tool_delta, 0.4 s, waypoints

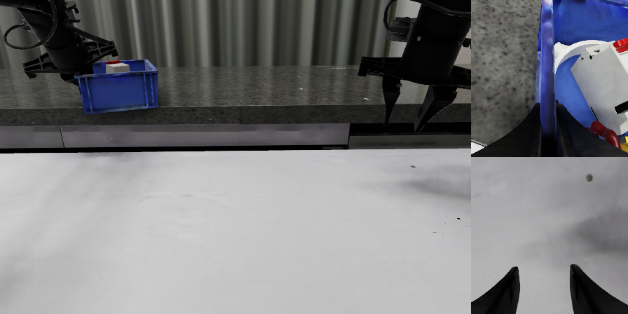R 237 138 467, -1 94 33, 95 11 -30, 35. L -293 114 665, -10 69 72, 92 -21 33, 6. Camera 252, 0 38 92, 100 1 0

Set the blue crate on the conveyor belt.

R500500500500500500499 L502495502501501503494
